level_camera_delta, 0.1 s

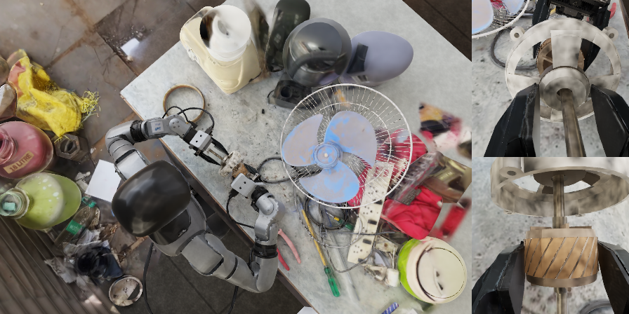R 8 876 79, -50 58 65, 63 -28 73, 50. L -50 853 121, 79 28 -54, -56 -1 -83, 36. Camera 938, -1 99 14, 100 1 0

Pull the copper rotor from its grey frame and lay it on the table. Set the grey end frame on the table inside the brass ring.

R506464496502500500485 L503463496502500504484
